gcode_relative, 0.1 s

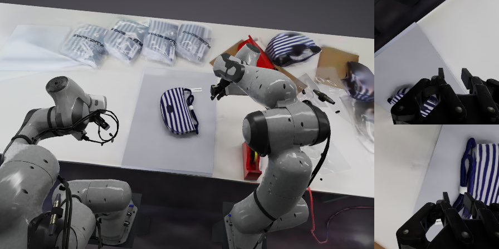R 581 -129 157, -11 32 -94, -31 89 34, 35. L 319 380 245, 12 -7 -99, 57 82 1, 40. Camera -105 -14 1126, 47 2 -88, 9 -100 2

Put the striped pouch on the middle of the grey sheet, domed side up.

M2
